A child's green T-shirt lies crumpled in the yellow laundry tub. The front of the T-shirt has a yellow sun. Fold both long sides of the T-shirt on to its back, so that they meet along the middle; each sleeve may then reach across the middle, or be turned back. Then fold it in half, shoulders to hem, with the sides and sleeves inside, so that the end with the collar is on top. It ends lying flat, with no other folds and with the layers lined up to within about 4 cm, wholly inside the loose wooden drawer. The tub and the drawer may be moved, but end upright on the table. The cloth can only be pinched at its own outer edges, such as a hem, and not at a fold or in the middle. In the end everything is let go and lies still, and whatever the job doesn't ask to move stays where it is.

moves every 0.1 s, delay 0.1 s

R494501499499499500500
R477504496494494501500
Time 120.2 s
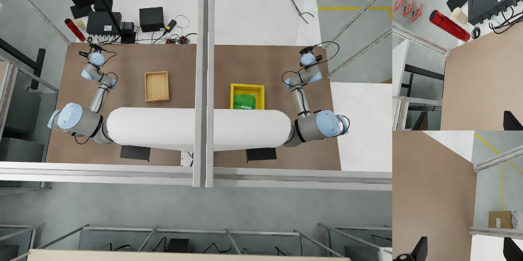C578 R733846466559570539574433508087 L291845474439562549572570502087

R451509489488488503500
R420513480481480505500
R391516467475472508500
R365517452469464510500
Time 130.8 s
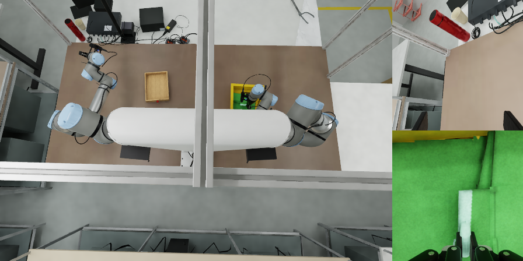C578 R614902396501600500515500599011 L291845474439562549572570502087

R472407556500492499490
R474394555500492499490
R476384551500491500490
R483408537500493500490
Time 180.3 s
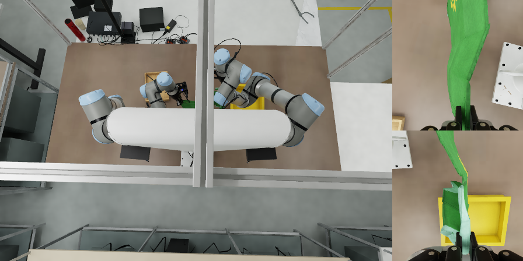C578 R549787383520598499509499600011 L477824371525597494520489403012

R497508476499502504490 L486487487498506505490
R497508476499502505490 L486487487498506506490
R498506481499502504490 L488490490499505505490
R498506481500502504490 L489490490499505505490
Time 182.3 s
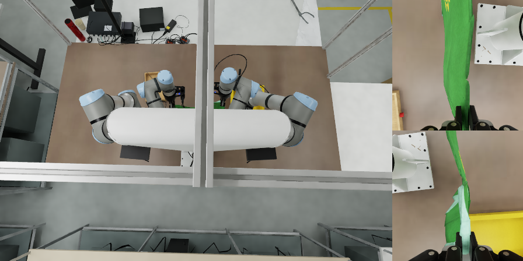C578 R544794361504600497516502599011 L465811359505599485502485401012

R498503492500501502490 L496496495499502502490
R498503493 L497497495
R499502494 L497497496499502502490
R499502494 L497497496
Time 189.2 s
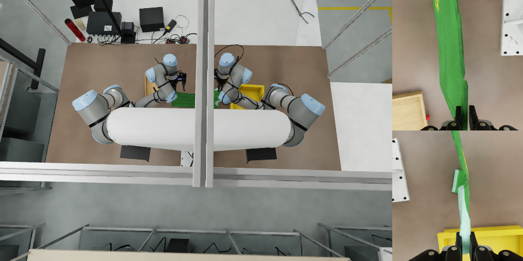C578 R544818393500600491518509598011 L463831391500597478497478403012

R502518517 L500517516
R502518517499500500490 L500518517
R502519517 L500518517
R501517516 L500516515
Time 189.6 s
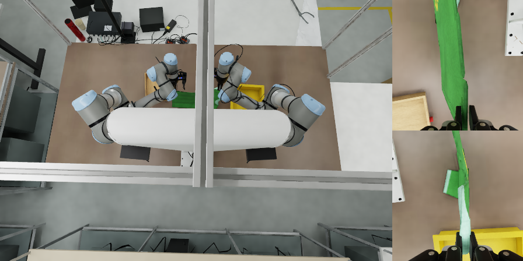C578 R544822396500600490518510598011 L463834394500597477497477403012

R501517516 L501516515
R501517516 L501517515
R502518517499500500490 L501517516499500500490
R502518517 L501518517
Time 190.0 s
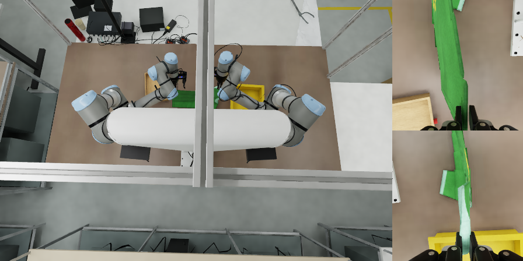C578 R544826400499599490518510598011 L463838398500597477497477403012

R502519517 L500518517
R502517516 L500516515
R502517516 L500517515
R502518516 L500517514
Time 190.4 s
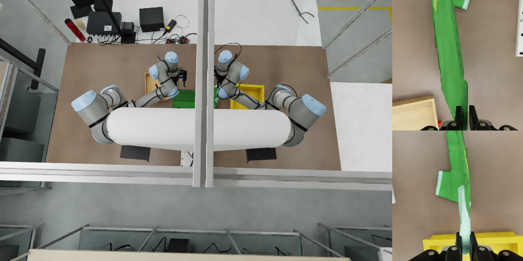C578 R544830405499599489518511598011 L464843402500597476498476403012

R502518516 L500518514
R502519517499500499490 L501518514
R501519517 L501518514
R501519517 L501519514
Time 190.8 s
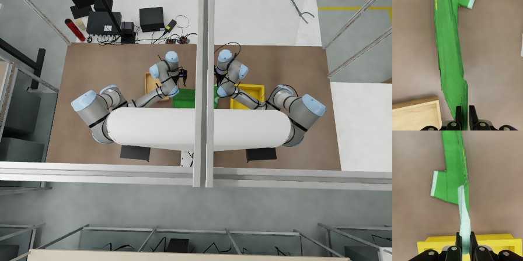C578 R544835408500599489518511598011 L464847405500597476498476403012

R501518516 L500518514
R502518516 L500518514
R502519516 L500518514
R502519517 L500518514
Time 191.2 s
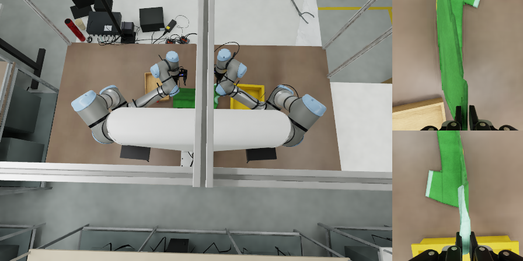C578 R544838412500599488518511598011 L464851408500597476498476403012

R502519517 L500518514
R502519517499500500490 L500519514
R502520517 L500519514
R502519516 L500518513
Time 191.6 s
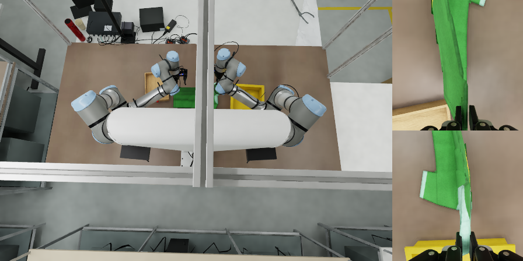C578 R544843416500599488518512598011 L464855411500597476497476403012

R502519516 L500518513
R502520515 L500519512
R502520514 L500520511
R502521514499501500490 L500520511
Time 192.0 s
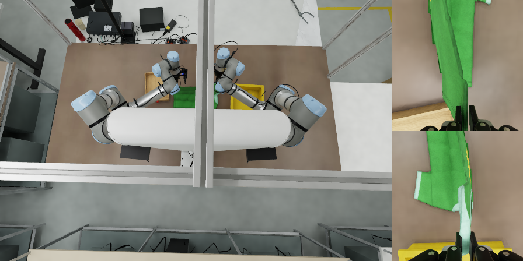C578 R544847419500599488518512598011 L464859414500597476497476403012

R502520513 L501519510
R502519512 L501518509
R502517511 L501516507
R502515510 L501515506
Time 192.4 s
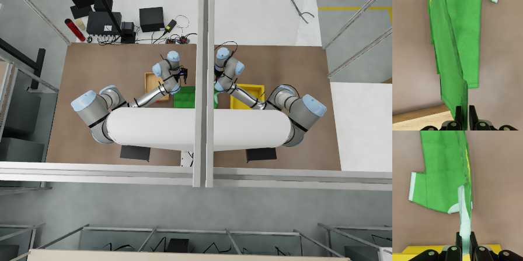C578 R544852422500599487518513598011 L464863417500597476498476403012

R502514509 L501514505
R502512508 L501513505
R501512507 L501512505
R501511507 L500511504
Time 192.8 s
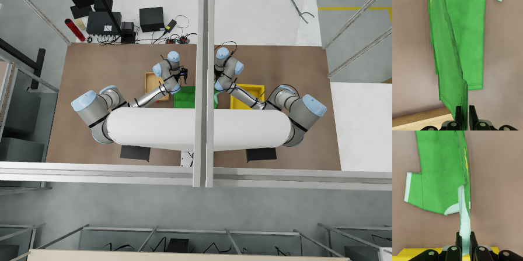C578 R544855425500599487518513597011 L464867419500597476498476403012

R501510506 L500510504
R501509505 L501509503
R501508505 L501509503
R501508504 L501508502
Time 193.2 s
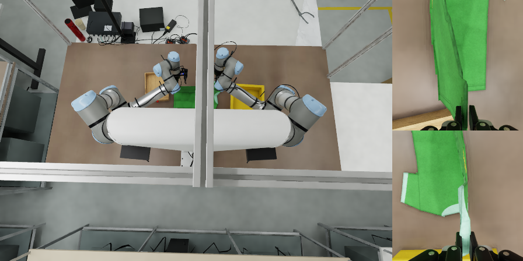C578 R545857426500599487518513597011 L464869419500597476498476403012

R501507504499500500490 L501507502
R501506503 L501506502
R501506503 L501506502
R500505503 L501505502
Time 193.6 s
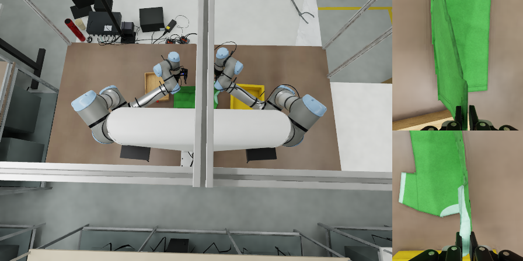C578 R545859427500599486518513597011 L464870420500597476498476403012

R500504503 L501505501
R500504503 L501505501
R500503503 L502504501
R500503503 L501504501
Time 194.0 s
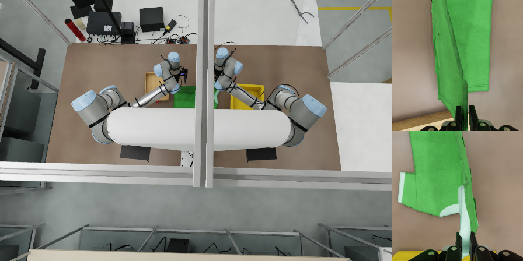C578 R545860428500599486518514597011 L464871421500597476498476403012

R500503503 L501504501
R500503503 L502504501
R500503503 L502504501
R500503503 L502504501
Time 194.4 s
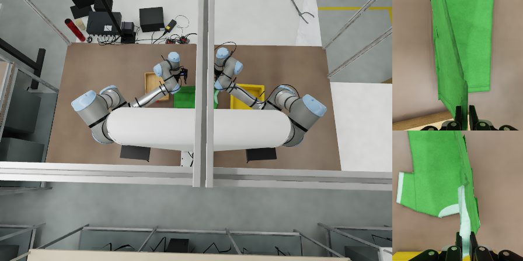C578 R545861428500599486518514597011 L463872421500597476498476403012

R500503503 L502504501
R499502503 L502503501
R499502502 L502503501
L502502500
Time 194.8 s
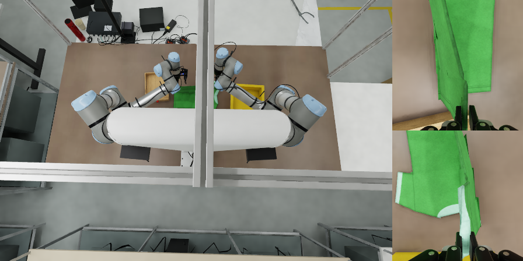C578 R545861429500599486518514597011 L463873421500597476498476403012

L502501500
hold
hold
hold
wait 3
